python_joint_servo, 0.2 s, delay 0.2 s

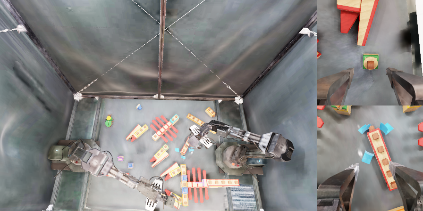R joints -32 -18 48 27 55 -86, 67 -213 107, -24 29 -93, 78 62 -1, 47. L joints -25 35 -15 0 71 -9, -215 25 45, 0 1 -100, -95 31 0, 56. Camera -220 17 1235, 43 -1 -90, 2 -100 2
right.servo_j([-0.550, -0.313, 0.837, 0.473, 0.951, -1.492])
right.gripper.move(0.047)
left.servo_j([-0.439, 0.616, -0.269, 0.004, 1.233, -0.151])
left.gripper.move(0.056)

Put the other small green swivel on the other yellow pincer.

right.gripper.move(0.048)
left.servo_j([-0.436, 0.631, -0.235, -0.003, 1.181, -0.133])
left.gripper.move(0.057)
